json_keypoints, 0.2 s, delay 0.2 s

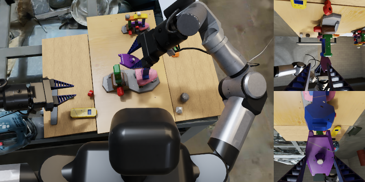R 404 2 230, -10 61 -79, -99 -16 0, 58. L 306 223 178, 24 -85 -46, 96 27 0, 36. Camera -9 -1 1063, 33 -2 -94, -2 -100 1
{"right": {"points": [415.4, -70.9, 324.9, 442.3, 8.1, 230.4, 365.5, -4.2, 230.3]}, "left": {"points": [276.8, 325.5, 234.2, 332.6, 230.9, 178.3, 278.7, 215.6, 178.5]}}

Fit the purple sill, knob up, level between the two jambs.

{"right": {"points": [416.5, -73.4, 304.8, 438.8, 4.8, 210.3, 371.8, -5.7, 210.2]}, "left": {"points": [276.9, 325.4, 234.3, 333.0, 230.9, 178.4, 278.2, 215.4, 178.6]}}
